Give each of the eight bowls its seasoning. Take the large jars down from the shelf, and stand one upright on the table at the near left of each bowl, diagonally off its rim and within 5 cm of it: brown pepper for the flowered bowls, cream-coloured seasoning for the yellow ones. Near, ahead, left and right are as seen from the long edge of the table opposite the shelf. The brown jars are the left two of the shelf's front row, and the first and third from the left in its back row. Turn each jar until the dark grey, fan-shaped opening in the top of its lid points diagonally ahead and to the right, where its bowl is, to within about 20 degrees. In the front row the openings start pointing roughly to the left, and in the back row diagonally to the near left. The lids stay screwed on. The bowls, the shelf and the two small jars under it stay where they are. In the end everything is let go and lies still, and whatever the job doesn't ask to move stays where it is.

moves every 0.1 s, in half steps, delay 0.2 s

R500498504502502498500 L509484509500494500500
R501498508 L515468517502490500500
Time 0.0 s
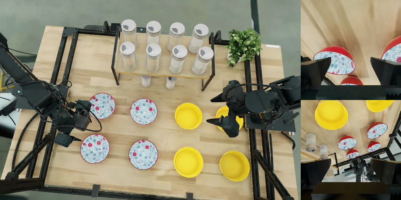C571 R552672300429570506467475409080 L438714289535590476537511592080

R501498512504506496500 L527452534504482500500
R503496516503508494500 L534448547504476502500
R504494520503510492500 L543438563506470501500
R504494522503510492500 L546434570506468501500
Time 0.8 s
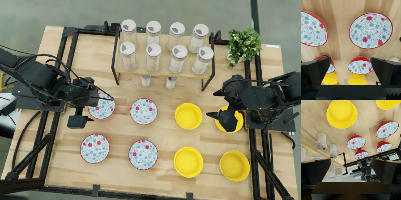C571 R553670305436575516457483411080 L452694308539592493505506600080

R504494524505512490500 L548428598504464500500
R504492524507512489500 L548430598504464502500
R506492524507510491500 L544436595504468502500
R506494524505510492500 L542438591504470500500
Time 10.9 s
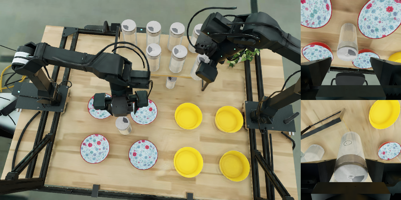C571 R549669341471595513459500409056 L478693302504592461599500511079

R504516427502420500490 L514464545500450502500
R510522427502418500490 L514462547500448500500
R514524429502416500490 L514462549500444500500
R518532430502416498490 L514462551500442500500
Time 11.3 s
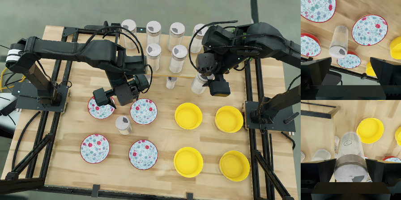C571 R549671329469595499504500400056 L481687309515592465592500540079

R520536430502418498490 L514462549500442498500
R524540432502418500490 L514464551498440498500
R526540434500418500490 L514464551498440498500
R529542437500416500490 L516464551498442496500
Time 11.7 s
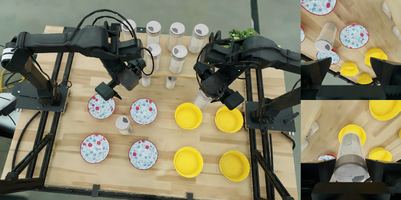C571 R553677313476595480564500423056 L484679320528593475566500575079

R529542441502416498490 L516466551500442496500
R529542445502416500490 L514470551498442496500
R532542447502418500490 L514468551497444494500
R532542453502418500490 L516472549499446494500
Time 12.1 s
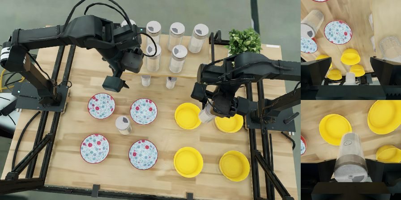C571 R558685301491595470596500471056 L488672330538592489530499595079

R531540459502418500490 L516474545499448494500
R527536468502418500490 L516478543499450494500
R528534472502420498490 L518480541499454492500
R524528478502424498490 L519482539499458492500
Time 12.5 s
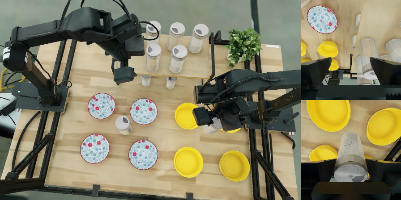C571 R564693291508595470596501528056 L491667340543590504494498600079

R523524484502428498490 L519486535499462494500
R519520488500436500490 L522488528499468494500
R515516493500444500490 L522490524501472494500
R512512497502456500490 L519494516501480494500
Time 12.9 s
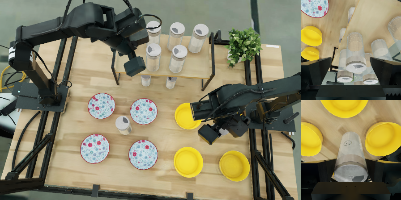C571 R569698287522595478570501572056 L495664347544588516466499594079

R510508499502464498490 L517496515499484494500
R506506499500482498490 L511498507500492498500
R502502500500494500490 L504498502
hold
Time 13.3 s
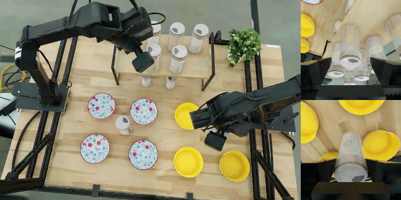C571 R571700286527595485546500589056 L499663351544587523454500589079

hold
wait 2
R500514500500494498490 L512510505
R500528500500488498490 L525520512
R502540500500484500490 L536532517
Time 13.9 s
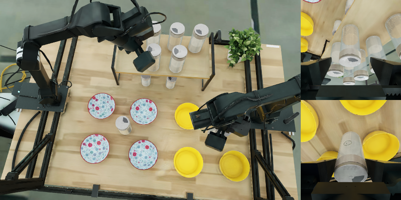C571 R571700287527595486545500589056 L499663351544587523453500588079

R500546500500482500490 L540536519
R500540502500484500490 L533532515
R500532502500486500490 L525526512
R500520500500490500490 L517516507500502500460
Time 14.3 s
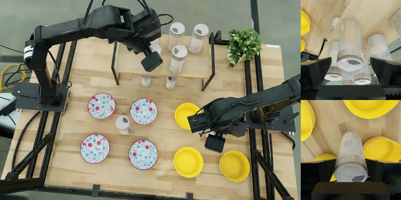C571 R571707287529595488537501593056 L505668354544587524453500588079

R500516500502494500490 L510508503500502500460
R500510500502498500526 L504504502500500500460
R500506500500498498526 L502502502500500500460
R502502500500498498522 L502504500500500500460
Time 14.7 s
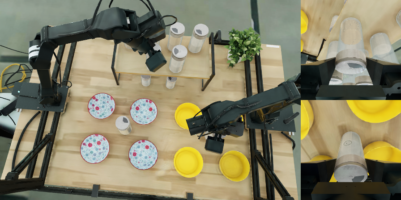C571 R571712287529595491530500596057 L509672355544587523453500589056

R500500500500500500505 L502502500500500500460
R500490500500504500500 L500498500500502500490
R498480502500508500500 L500492500
R496460502500516500500 L500482498500506500490
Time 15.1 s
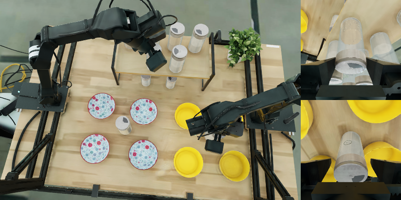C571 R572712287530595491529500596079 L509672356544587523453500589056

R496446500498520500500 L500472500500510498490
R496444500498520500500 L498470500502512498490
R494450503500518498500 L500472500500510500490
R496472502500512498500 L500484500
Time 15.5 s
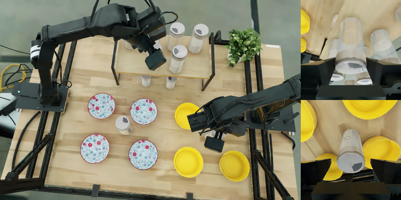C571 R571704287528595487539501592079 L509668355545587521458500591056

R500492500 L500492500
hold
hold
hold
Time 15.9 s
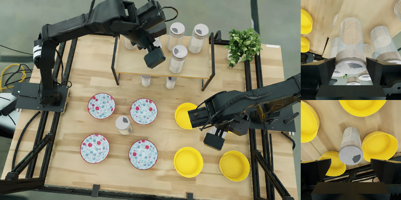C571 R570699287528595485546500589079 L509666355546587519461500592056

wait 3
R490494505496516502500 L497496488502508500490
R481486510492530503500 L494496474502514500490
R467476519486550505500 L492492456500522500490
R462468523484560505500 L489490447500528500490
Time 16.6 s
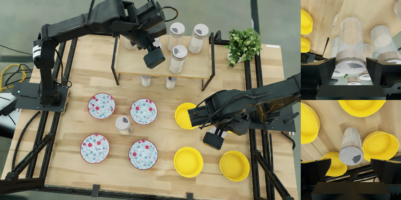C571 R569698288526595482551502586079 L509666354546587519463500593056

R452462530483572508500 L486490435500536500490
R449456534483576508500 L482492429500540500490
R444448545485580507500 L479492419500544500490
R442442549485580507500 L476492412502548500490
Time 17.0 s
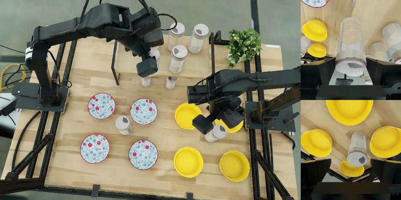C571 R561692293511593464582512555079 L506664343549587508483500599056

R441438557484580505500 L474496404502552500490
R441436561484580505500 L471500400500554500490
R439436567484580505500 L469504396500556500490
R440436571484580505500 L467506392502558500490
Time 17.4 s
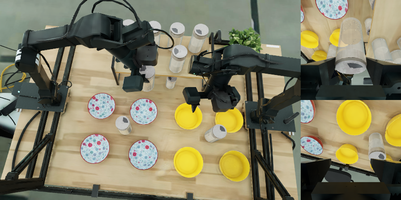C571 R549681303484589457598519501079 L502662325549587492517500598056

R440436577482582506500 L465510393502560500490
R442438579482582506500 L465514391502560500490
R445442583485580507500 L462520389500562500490
R445448587485580507500 L463526391500560500490
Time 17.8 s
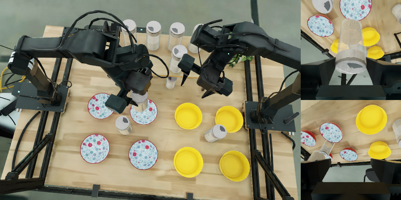C571 R538670316461584463586519453079 L496663306543587475551499586056

R450456593485580509500 L463534393500560500490
R454462594485580509500 L463536395502558500490
R456472594485580511500 L463544401502556500490
R460480594485578511500 L464548405502556500490
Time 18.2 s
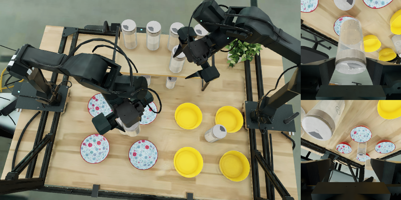C571 R526659336440579487539515409079 L487669282527586458584500554056

R464488591487574513500 L466552411500552500490
R467494589489572515500 L469554416500550500490
R473500585493566515500 L472556426500544500490
R477506578495560514500 L474556434500540500490
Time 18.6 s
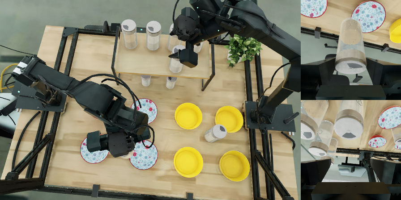C571 R518656355434574515486507401079 L480678264510587451598499519056

R482508568495552512500 L481554445500534500490
R485510559497546512500 L484552453500530500490
R490510547499536510500 L493542468500522500490
R491508535501528508500 L502538480502516500490
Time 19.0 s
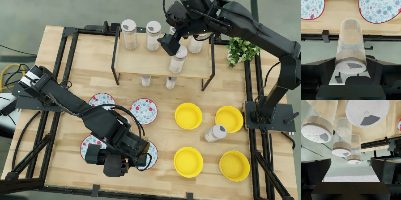C571 R514657370439569538448502414079 L475689251497586450600499492056

R496506518498516504500 L503520492500508500490
R499502506500506502500 L502506496
hold
hold
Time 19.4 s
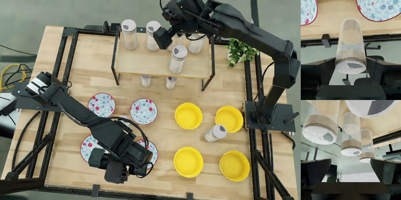C571 R513659376443567549435500424079 L475696248492587451599500483056

hold
hold
R489508509 L498514500500506500490
R479522518 L498528500500512500490
R470532527 L500540500502516500490
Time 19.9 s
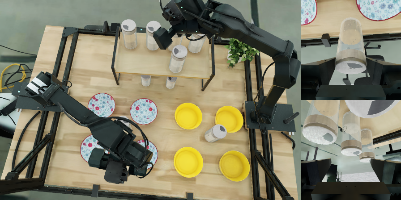C571 R512659376443566549435500424079 L475696248492587451598499482056

R466538531 L500546500502518500490
R472532526 L500538500500516500490
R478526522 L498532500500512500490
R485514513500500500460 L498522500500510500490
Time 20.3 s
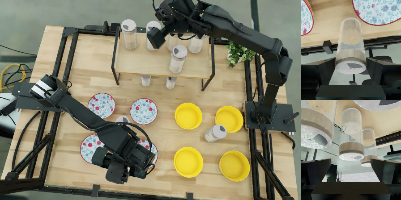C571 R507666381443566549435500424079 L475703248486587452596500472056

R493508509500500500460 L500516500500508500490
R496504504500500500460 L502510500500504500524
R498504502500500500460 L500504500500500500524
R500504502500500500460 L498502500500500500521
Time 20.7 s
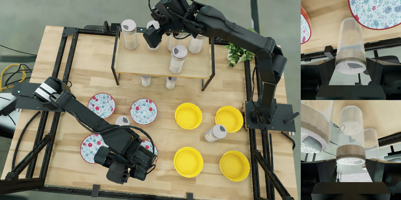C571 R505668383443566549435500424056 L475708248483587453594500466057

R500502500500500498460 L498500502500500500505
R500498502 L500494504500496500500
R500488502500498500490 L500486504500492500500
R498480500500492502490 L503474508500486502500
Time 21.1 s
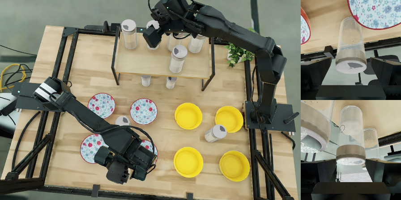C571 R504668383443566549435500424056 L475707248483586453594499466079

R500470500500490502490 L503464510500480502500
R500468498502490502490 L503462510500480500500
R500472498502490500490 L503468510502482500500
R500482500 L501484508502490500500
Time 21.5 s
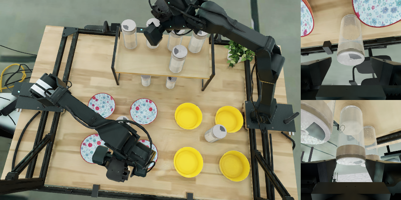C571 R504665383441567545439499421056 L475701249488586451597500476079

R500490500 L500496504
hold
hold
hold
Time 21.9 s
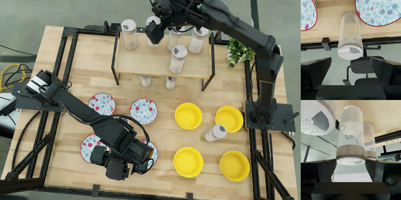C571 R504662383439567543442500418056 L476698250492587451598499482079

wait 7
R497500484500492500490 L503492508500492500500
R495496466500484500490 L507486515498484500500
R495494444500474500490 L514478529498474500500
R496492428502466500490 L519474535500468500500
R501494414502458498490 L522468542500460498500
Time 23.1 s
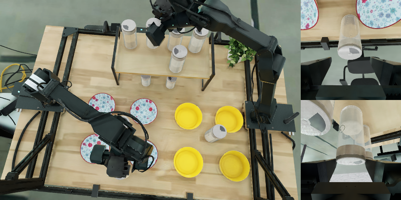C571 R504662379436566539447500415056 L477696252495586450599499489079

R504496405502452498490 L524466550498454498500
R511498395502448498490 L527462558496448498500
R518500386502444500490 L529460562496444498500
R530500379502440500490 L532458568496438496500
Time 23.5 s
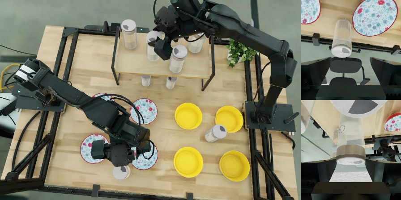C571 R504660362428566519475500403056 L481690261511586450598498518079

R542504374502436498490 L532460572496436496500
R551510371502434498490 L535460577494432495500
R557514371502434498490 L537460581494430495500
R565520368502432498490 L539464585493428493500
